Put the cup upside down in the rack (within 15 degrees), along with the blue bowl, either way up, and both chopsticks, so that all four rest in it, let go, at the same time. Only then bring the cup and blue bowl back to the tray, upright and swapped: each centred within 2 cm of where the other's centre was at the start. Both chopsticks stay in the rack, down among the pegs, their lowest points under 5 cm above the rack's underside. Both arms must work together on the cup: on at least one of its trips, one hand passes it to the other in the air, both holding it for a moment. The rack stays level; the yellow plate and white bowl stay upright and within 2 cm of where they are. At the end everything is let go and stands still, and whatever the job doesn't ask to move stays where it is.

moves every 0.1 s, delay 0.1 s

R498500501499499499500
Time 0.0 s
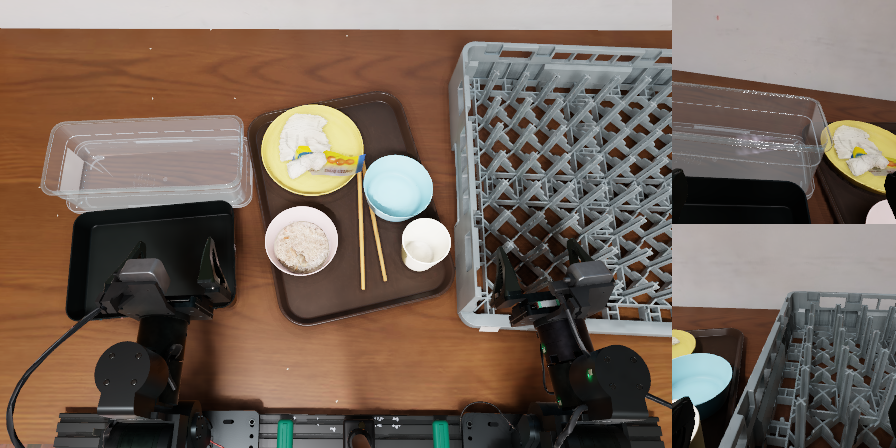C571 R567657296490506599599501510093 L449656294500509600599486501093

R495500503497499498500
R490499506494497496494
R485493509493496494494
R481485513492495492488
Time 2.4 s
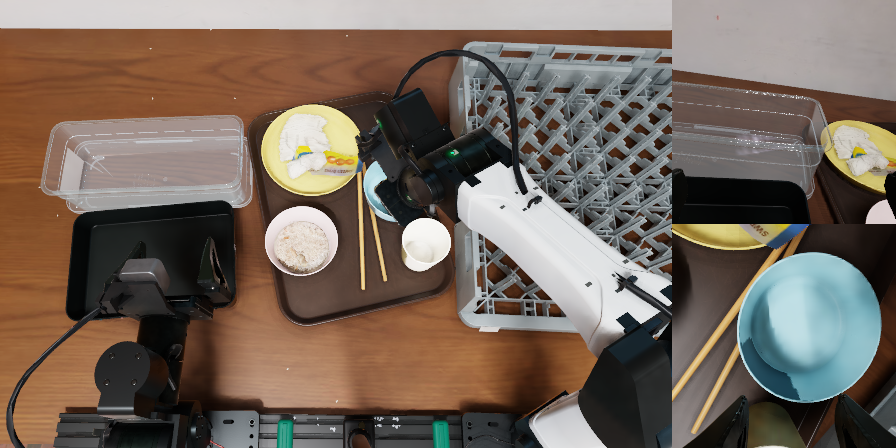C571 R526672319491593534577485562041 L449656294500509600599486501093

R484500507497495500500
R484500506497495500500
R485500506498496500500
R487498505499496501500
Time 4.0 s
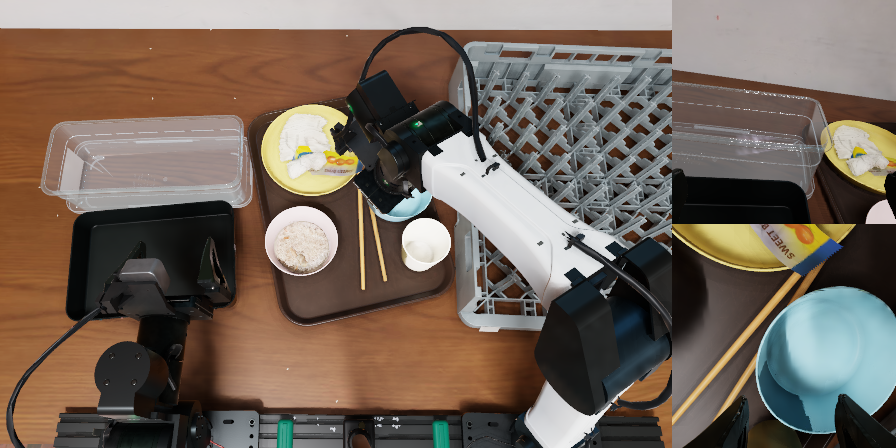C571 R520674323492596527573487568041 L449656294500509600599486501093

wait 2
R500502500
R499503499
R497508497
R495512495
R495520493
R498528490
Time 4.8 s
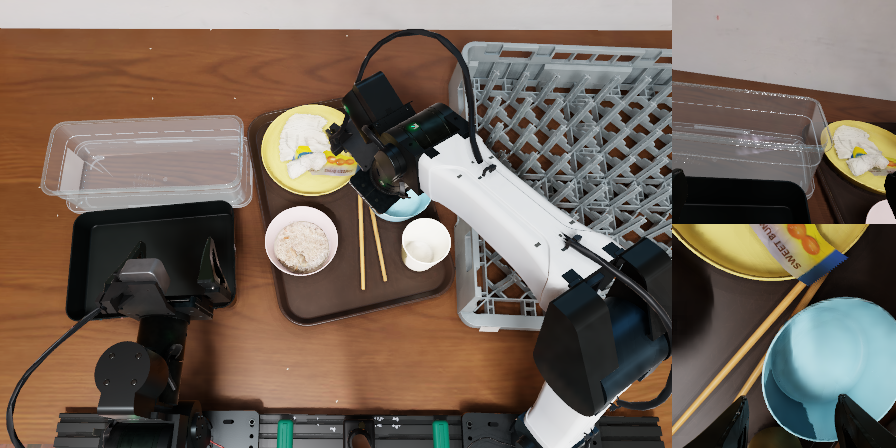C571 R518674323491596528572487569041 L449656294500509600599486501093

R501533491499502499500
R502533492
R504527492499503499500
R505523494499503499500
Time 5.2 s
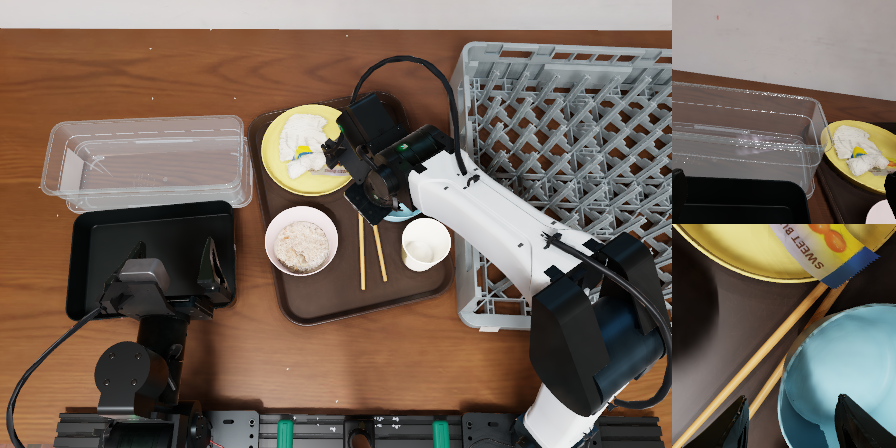C571 R516682322489595529571487569041 L449656294500509600599486501093

R505520495
R505520495
R505519495
R505516495
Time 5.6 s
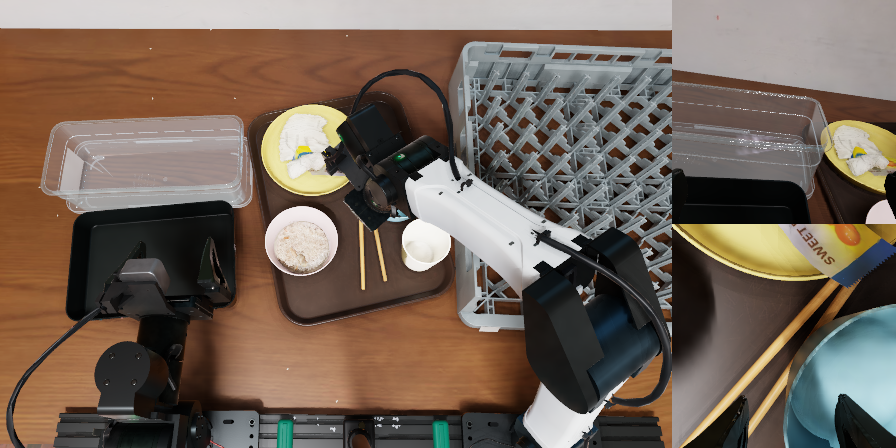C571 R516686321489595529572487569041 L449656294500509600599486501093

R504514496499502499500
R504515496
R504516496
R505516495
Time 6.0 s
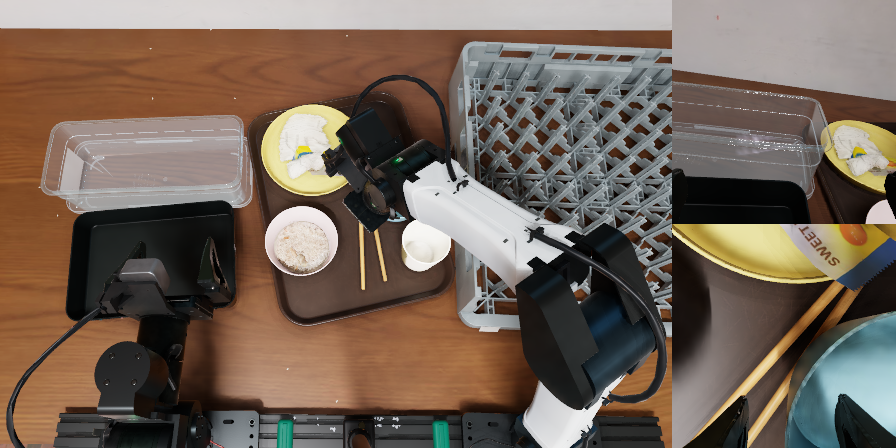C571 R515688322489595530572487568041 L449656294500509600599486501093

R505513495
R505511495
R505509495
R505509495
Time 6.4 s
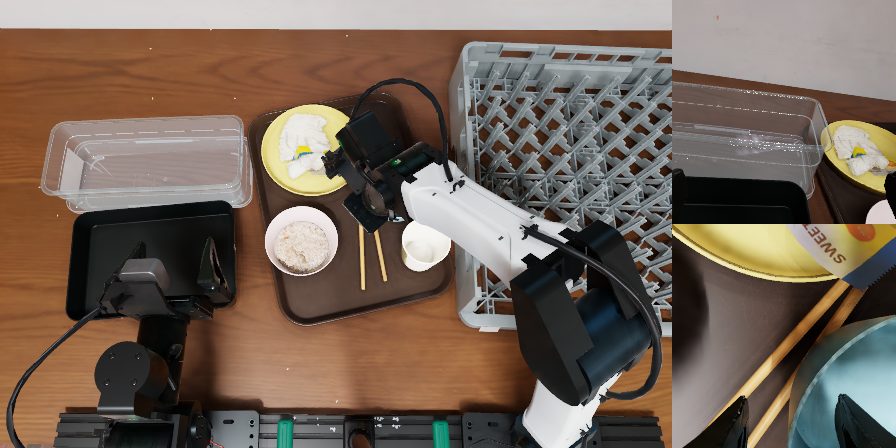C571 R515690322489595529572487569041 L449656294500509600599486501093

R505509495
R505509495
R504506496
R502503498
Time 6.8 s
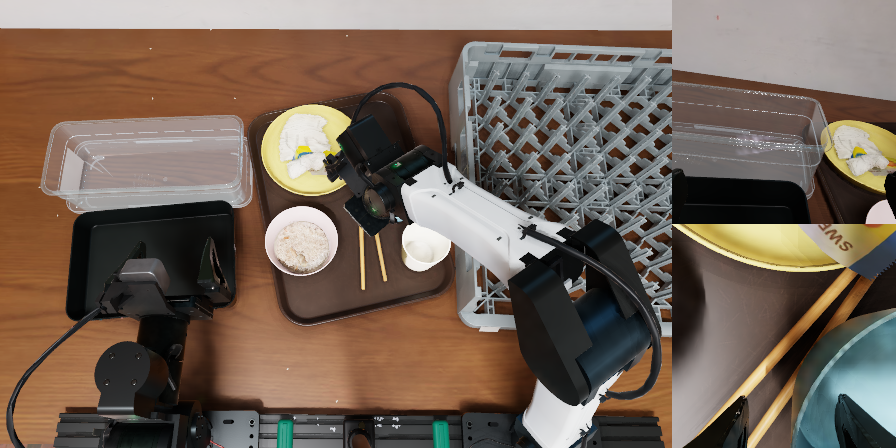C571 R516692321490595528572488568041 L449656294500509600599486501093

hold
hold
hold
hold
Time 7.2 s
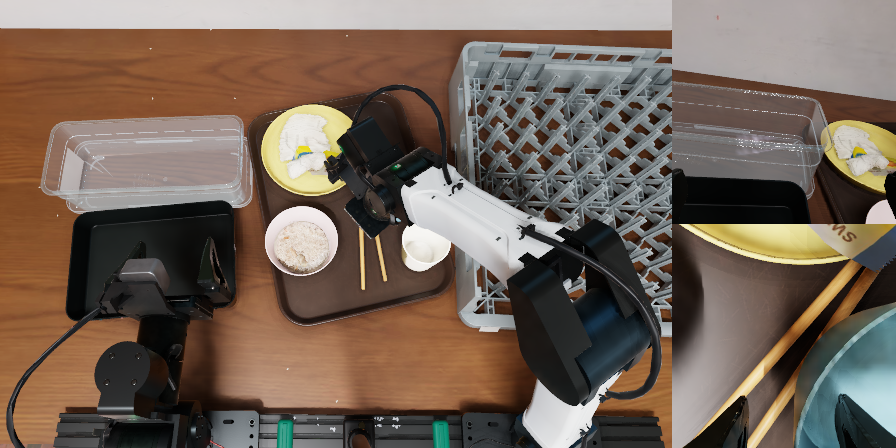C571 R516692320490595528573488568041 L449656294500509600599486501093

R501500501500500500460
R501500501500500500460
R501500501500500500485
hold
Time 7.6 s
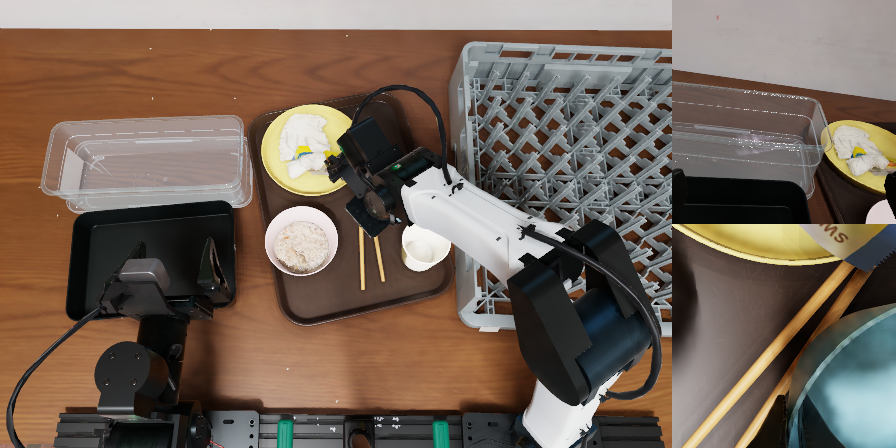C571 R517692321491595529573486567005 L449656294500509600599486501093

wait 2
R499498500
R499496500
R498490501
R498484502
R496470505
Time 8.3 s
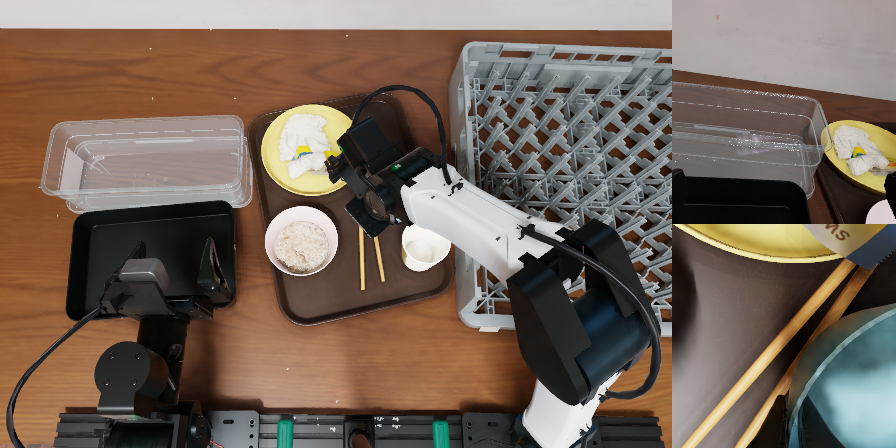C571 R517692320492596528573487567005 L449656294500509600599486501093

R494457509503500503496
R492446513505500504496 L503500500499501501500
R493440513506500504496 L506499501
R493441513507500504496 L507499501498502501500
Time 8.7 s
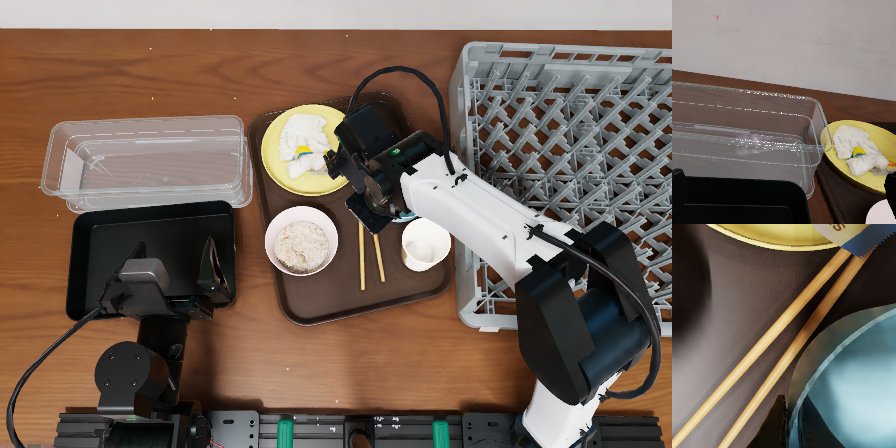C571 R518687319494597523572488568005 L449656294500509600599486501093

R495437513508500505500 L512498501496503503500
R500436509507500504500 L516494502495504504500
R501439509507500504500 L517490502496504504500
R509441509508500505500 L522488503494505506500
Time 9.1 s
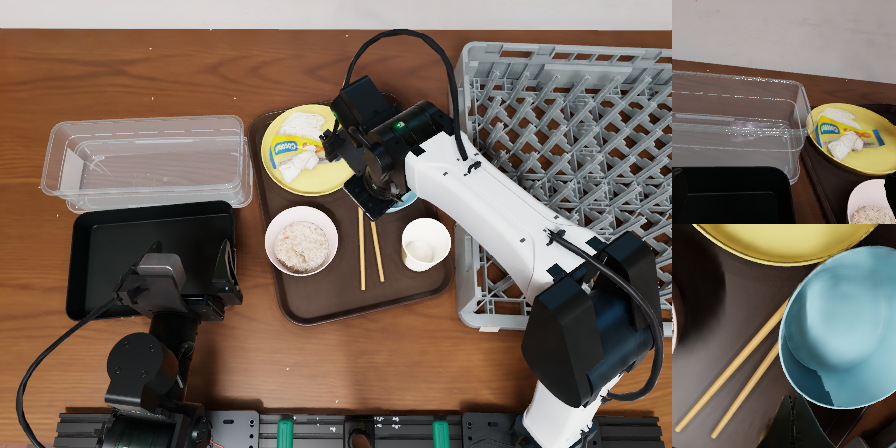C571 R517675320494597522572489568000 L453659294505515599599487497093

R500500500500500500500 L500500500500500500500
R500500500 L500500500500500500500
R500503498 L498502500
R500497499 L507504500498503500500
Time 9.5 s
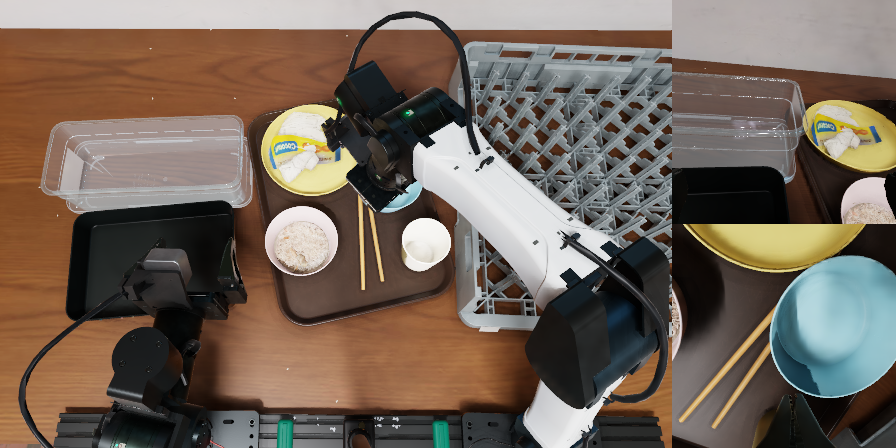C571 R517670321493597524573488568000 L455657295506518598599489496093

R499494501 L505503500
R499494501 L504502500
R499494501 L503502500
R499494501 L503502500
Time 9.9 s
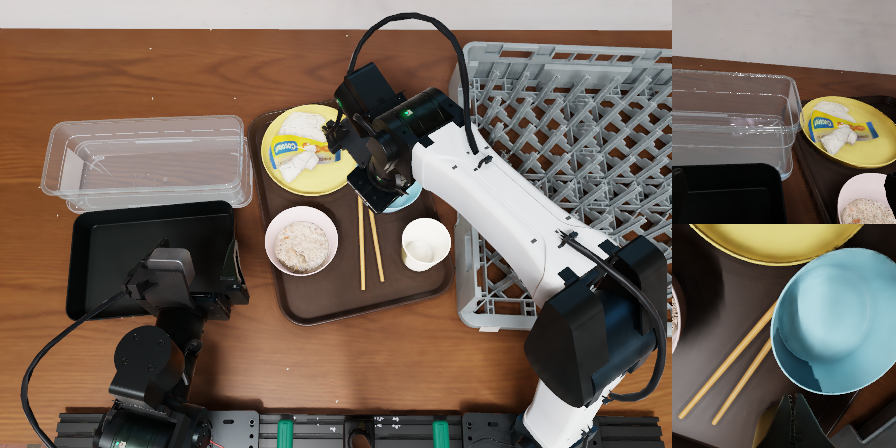C571 R518670321494597522572489568000 L456658295507519598599489495093

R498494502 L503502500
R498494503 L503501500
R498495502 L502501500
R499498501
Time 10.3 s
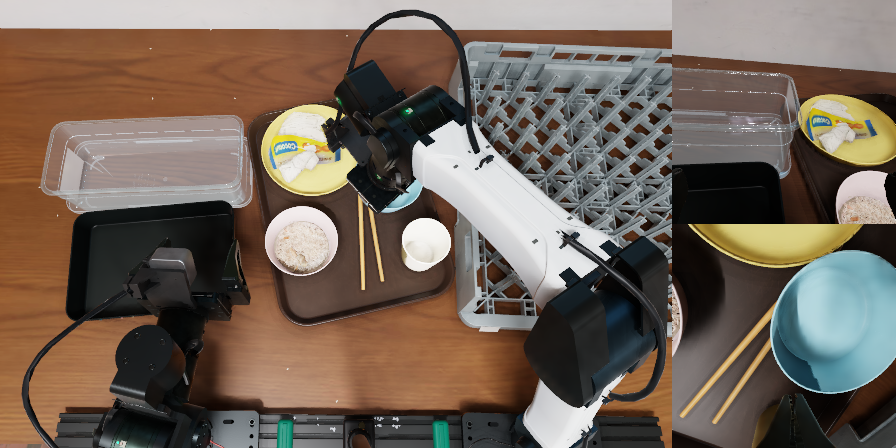C571 R518670321494597522572489568000 L457658295508520598599489494093

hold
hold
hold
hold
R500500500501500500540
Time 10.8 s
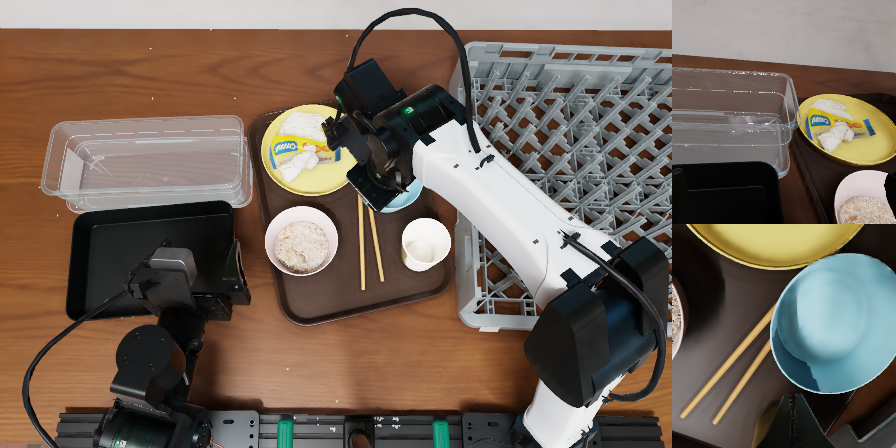C571 R517669321494597523572489568000 L457658295508520598599489494093

R500500500501500500540
R500500499501500500523
hold
hold
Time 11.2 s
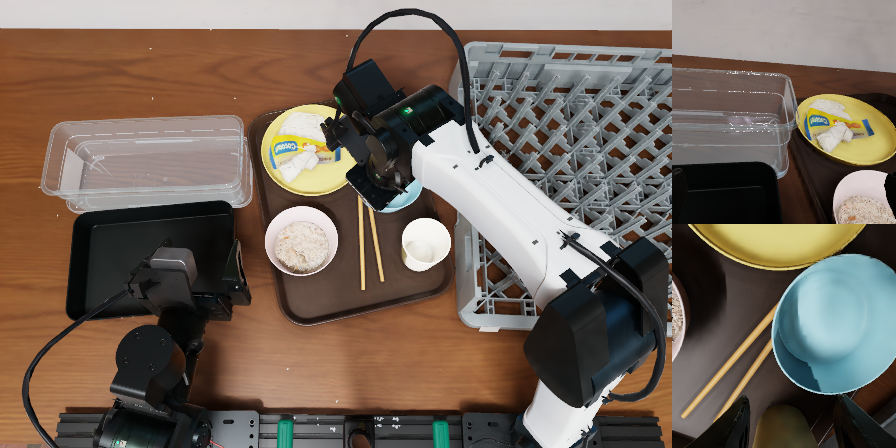C571 R517669321494597523572489568040 L457658295509520598599489494093

hold
R500502500
R500503500
R497506502
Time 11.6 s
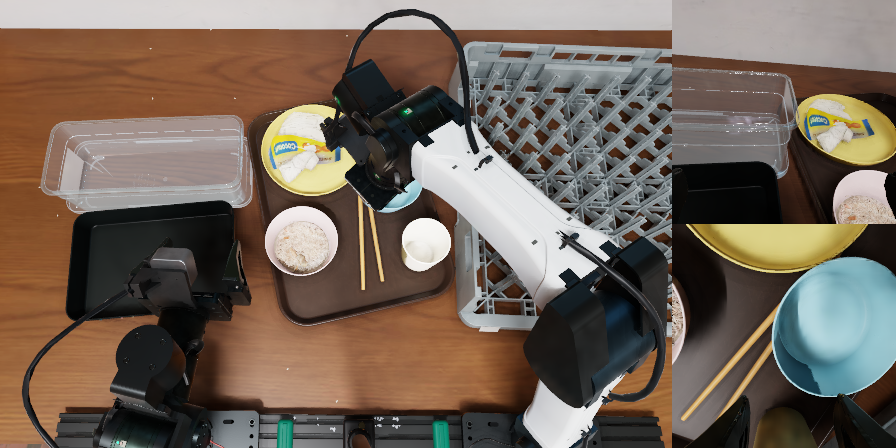C571 R517669321494597523572488568040 L457658295509520598599489494093

R494510504
R492516506
R491522507
R492528508499501500500
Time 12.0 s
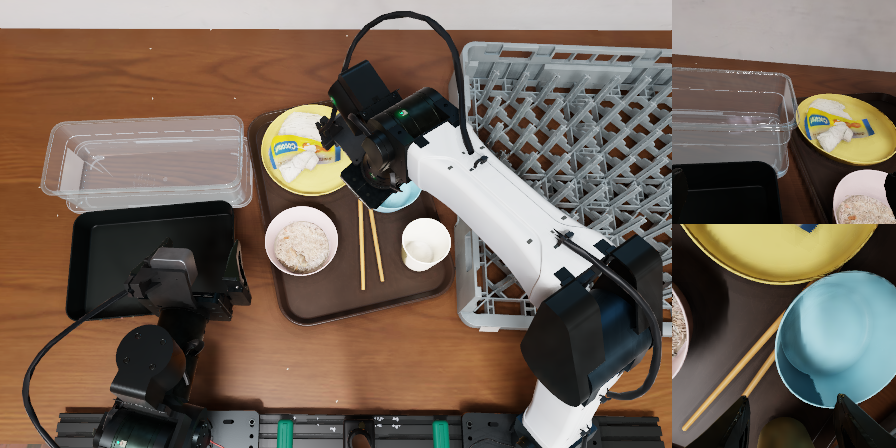C571 R515671323492597525572488568040 L457658295509520598599489494093

R493529507501501501500
R497532502501501502500
R501535498500500501500
R502529496500500500500
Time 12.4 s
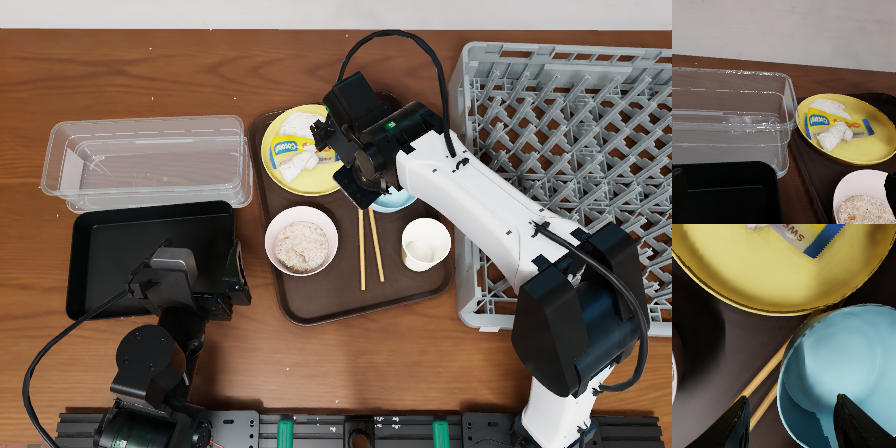C571 R512678326489595529573488568040 L457658295509520598599489494093

R502523496500500501500
R502519497
R502516497500500501500
R502513498
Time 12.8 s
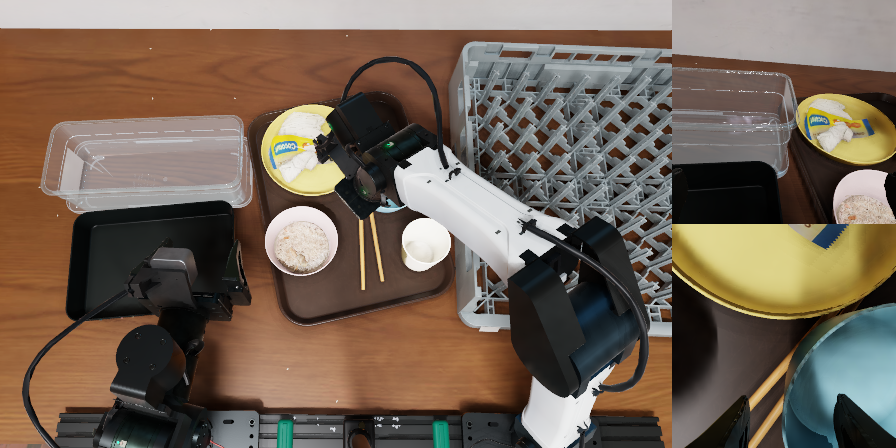C571 R512686326488594531573487567040 L457658295509520598599489494093

R502509498
R502508499500500500500
R501510500
R501512499
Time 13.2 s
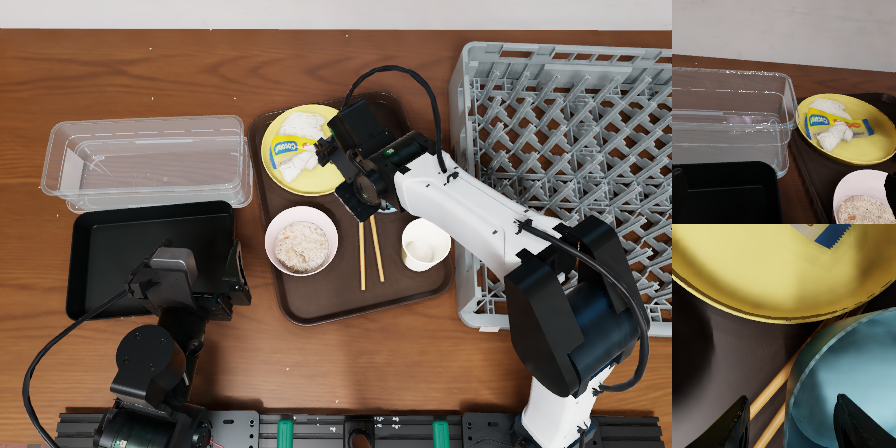C571 R512688326487594532573487567040 L457658295509520598599489494093

R501511499
R502511499
R502511498
R502511497
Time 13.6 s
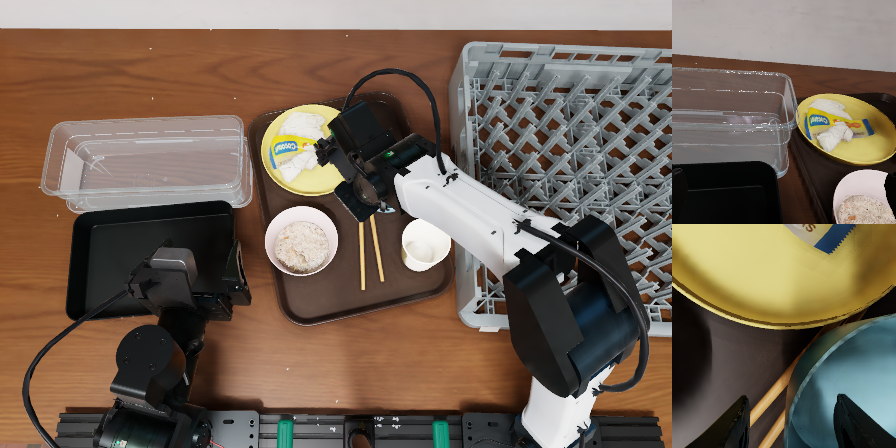C571 R511688327486593533573487567040 L457658295509520598599489494093

R503511497
R503511497
R502511497
R502509498
R502506499
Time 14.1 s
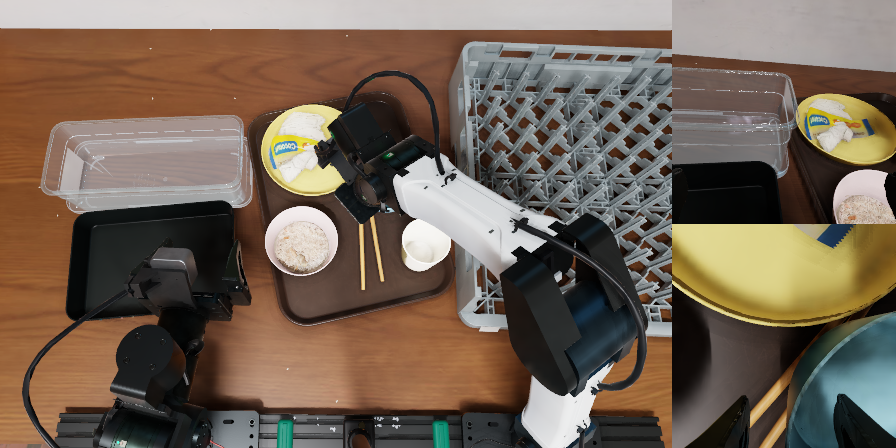C571 R512690326487594532573487567040 L457658295509520598599489494093

R501503500
hold
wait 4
R501501499
R501502499
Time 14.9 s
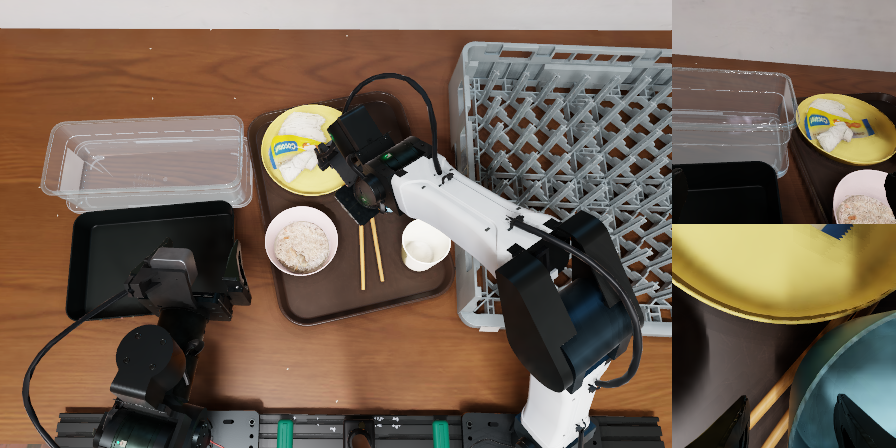C571 R512691326487594532573487567040 L457658295509520598599489494093

R502502498500500501461
R501500499500500501461
R501499499500500500485
R500498498
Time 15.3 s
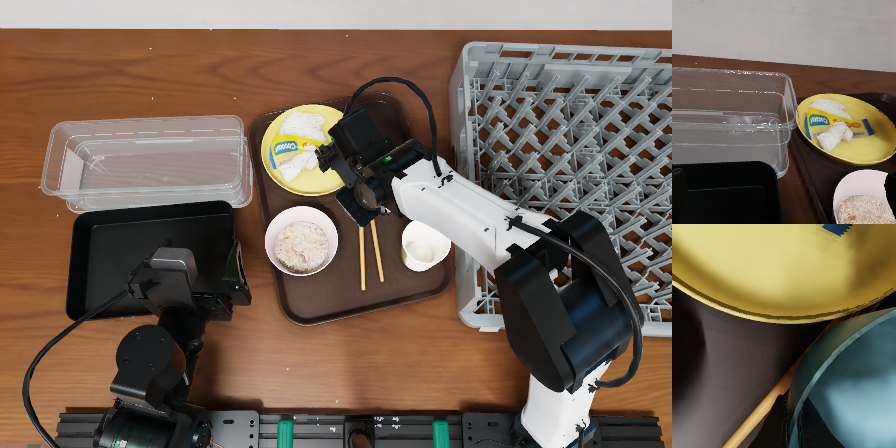C571 R512692326487594532573487567005 L457658295509520598599489494093

R500498499
R501498499
R500496499
R500494500
R499487501
R497479503
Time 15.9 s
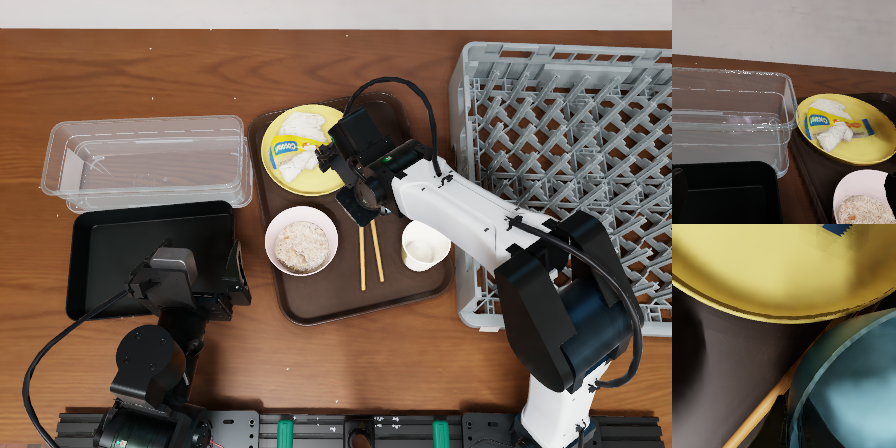C571 R512692325488594531573487567005 L457658295509520598599489494093

R495464506
R492451511504500503496
R491454514506500504496
R491449514507500505496 L503499500499501501500
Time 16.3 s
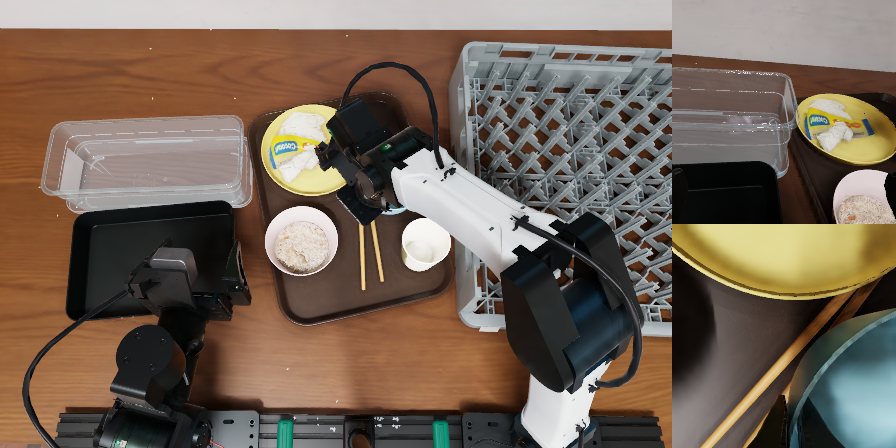C571 R513687324490596526572489568005 L457658295509520598599489494093

R494442510506500504496 L505499500
R493435511507500505496 L507499501498502502500
R497431512509501505496 L512497502496503503500
R502431510509501505496 L516494502494504504500
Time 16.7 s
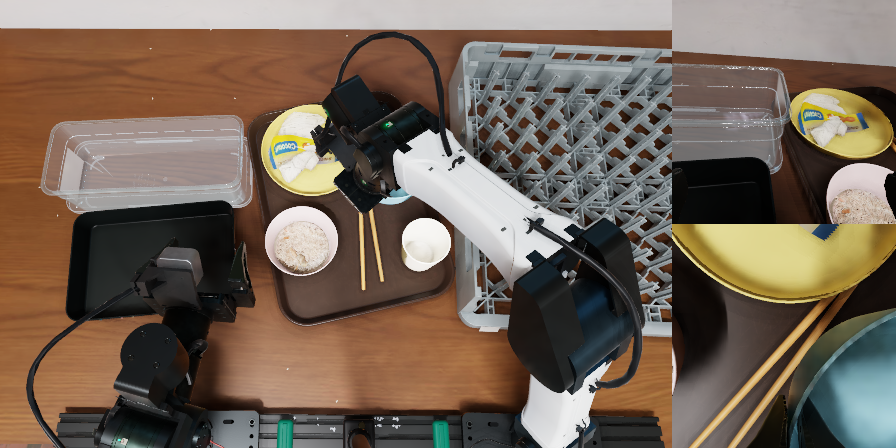C571 R512677324491596525572489568005 L459660294511523597599489491093

R504437509508500504496 L516488503496503504500
R516443509508500504496 L522483504495504505500
R527449508508500504496 L529484505492505506500
R526457506507500503496 L524484505494504505500
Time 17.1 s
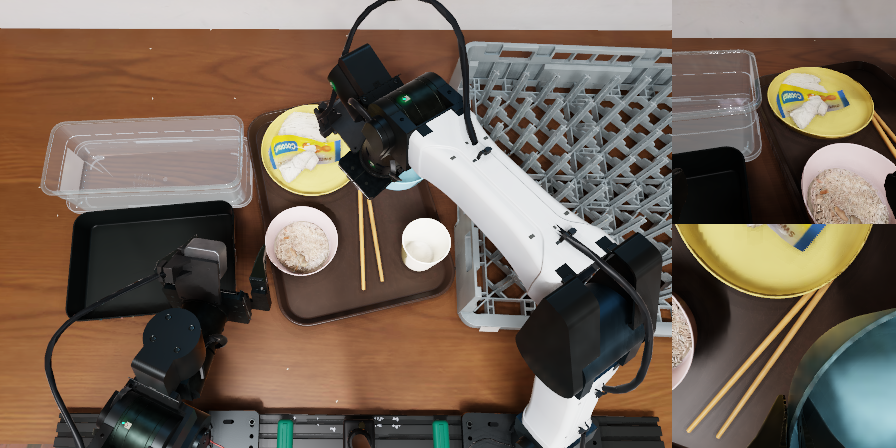C571 R514666325490596526573489568005 L466661294517531594599493484093

R529464505508499503496 L522485505494503505500
R533472503507498502496 L523486505493504505500
R541478500506498501496 L530484506492505505500
R544482500505498500496 L531483507493506505500
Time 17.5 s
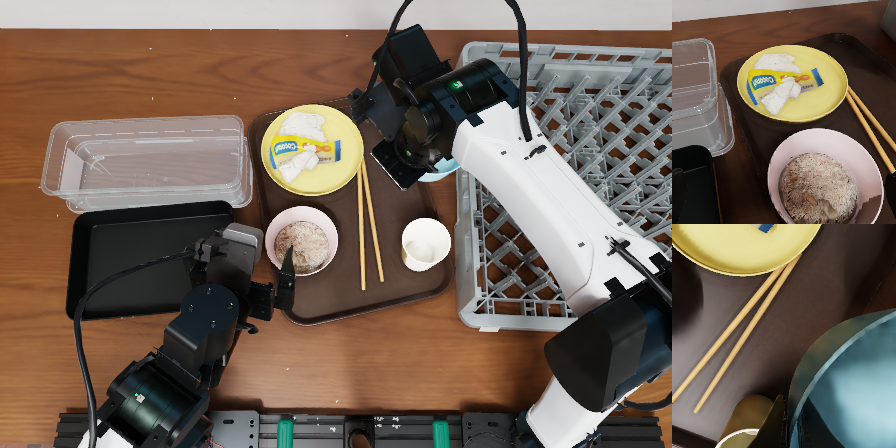C571 R524660326490596527574489567005 L475660295522543587597498476093

R543484500505498500496 L531484506493506505500
R542485500505497500496 L531484506493506505500
R530485500505497501496 L523485505496504502500
R530485500506496501496 L524485506496504502500
